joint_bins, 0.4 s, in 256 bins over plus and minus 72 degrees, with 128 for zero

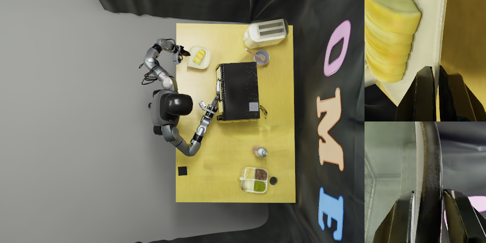R joints -56 -39 59 -13 -38 1 -3, 283 88 196, 39 92 0, 1 -1 100, 18. L joints 51 51 46 14 43 -60 5, 102 367 83, 78 -13 -61, -60 9 -79, 3. Camera 32 -99 1988, 2 2 -100, 100 4 2

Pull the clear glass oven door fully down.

128 128 128 128 128 128 128 0 129 127 128 127 128 129 127 0
